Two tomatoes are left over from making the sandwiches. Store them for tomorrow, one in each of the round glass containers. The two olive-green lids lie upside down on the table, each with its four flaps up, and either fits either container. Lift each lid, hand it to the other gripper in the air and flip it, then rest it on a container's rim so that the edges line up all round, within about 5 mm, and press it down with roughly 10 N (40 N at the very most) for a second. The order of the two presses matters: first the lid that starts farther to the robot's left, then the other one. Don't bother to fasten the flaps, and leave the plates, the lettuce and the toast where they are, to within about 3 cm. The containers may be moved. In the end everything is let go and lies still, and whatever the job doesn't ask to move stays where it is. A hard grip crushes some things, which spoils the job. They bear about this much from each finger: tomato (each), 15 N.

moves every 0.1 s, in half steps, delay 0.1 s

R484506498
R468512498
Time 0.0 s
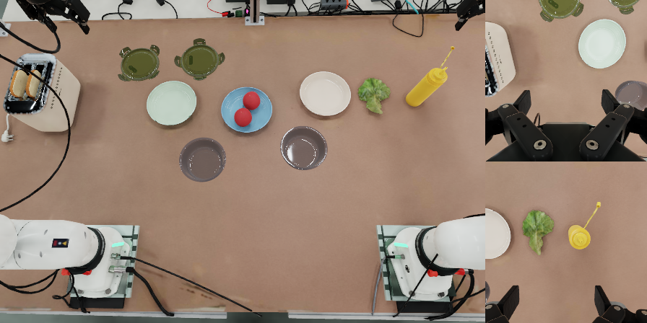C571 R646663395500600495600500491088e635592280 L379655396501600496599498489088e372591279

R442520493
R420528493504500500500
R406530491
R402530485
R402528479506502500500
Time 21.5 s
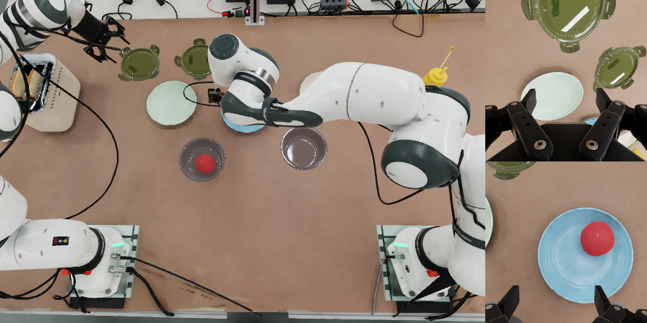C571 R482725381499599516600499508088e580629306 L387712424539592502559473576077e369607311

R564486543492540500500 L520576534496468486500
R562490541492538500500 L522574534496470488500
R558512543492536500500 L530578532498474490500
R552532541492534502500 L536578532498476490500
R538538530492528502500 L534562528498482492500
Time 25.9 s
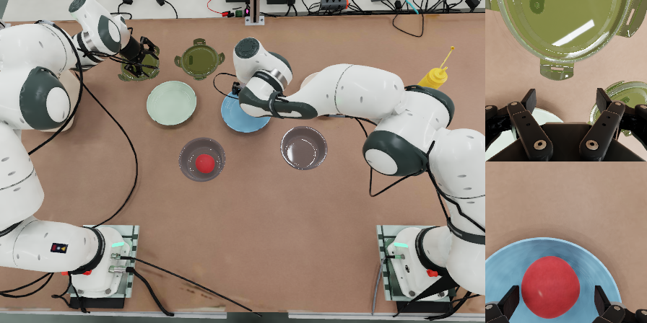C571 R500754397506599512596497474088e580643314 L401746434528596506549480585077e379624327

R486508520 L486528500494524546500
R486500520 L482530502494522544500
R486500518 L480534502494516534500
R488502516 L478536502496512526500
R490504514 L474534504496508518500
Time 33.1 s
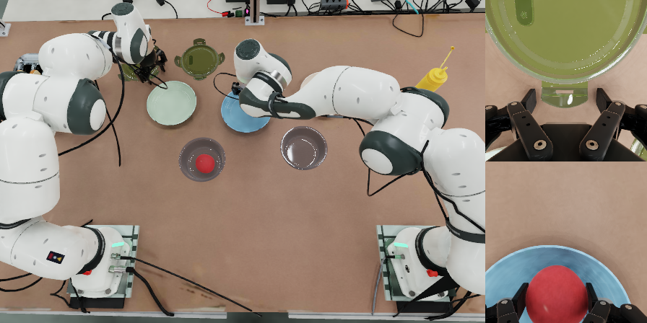C571 R498755400504599513597500474069e579646316 L399762433499600499565501576078e390635331

R500504500500500500494 L496476496
R500504498 L494478496
R500504500 L494478494
R500504500 L494478494
R500504500 L494480494
R500504500 L494480494
R500504500 L494480494
R500504500 L494482494
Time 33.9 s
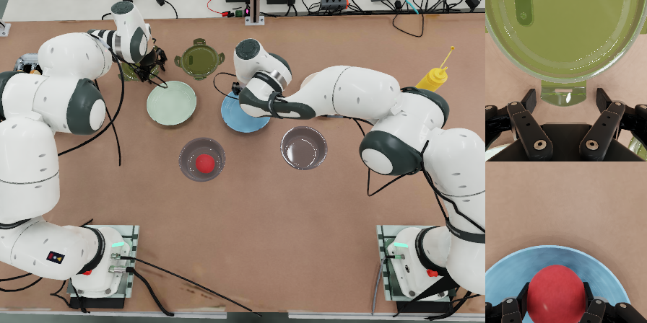C571 R498755400504599513597500474062e579646316 L400760434499600499565501576078e390635331

R500504500 L494488494
R500504500 L496496494
R500504500 L498502492
L498506492
L500506494
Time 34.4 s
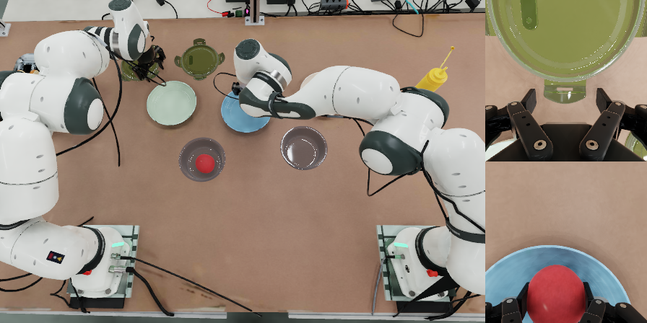C571 R498755400504599513597500474062e579646316 L399758434499600499565502576078e390633331

L500502496
hold
L502498502
L504498504
L504500504
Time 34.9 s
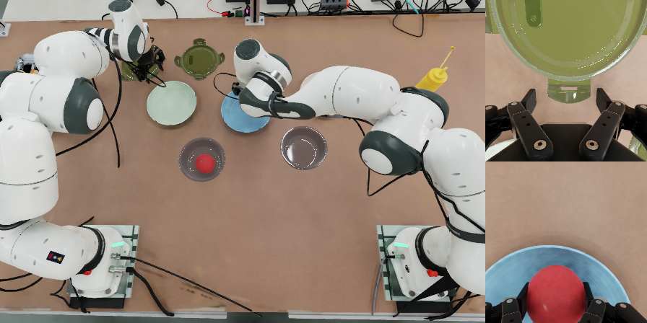C571 R498755400504599513597500474062e579646316 L398759433499600498565502576078e390633330

L504502502
L502502502
hold
hold
hold
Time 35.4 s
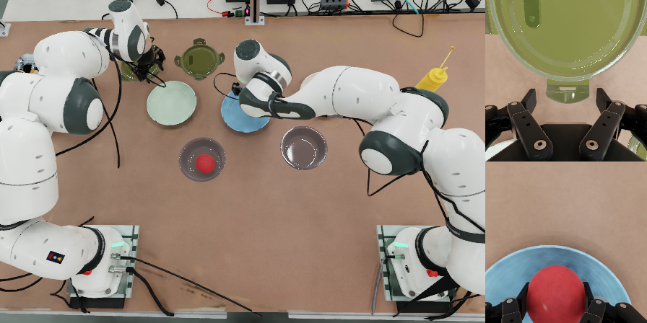C571 R498756400504599513597500474063e579646316 L399759433499600499565502576078e390633330

L504502504502500498500
L506504506
L506504506
L504504504
L502504502502500498460
L500504502502500498460
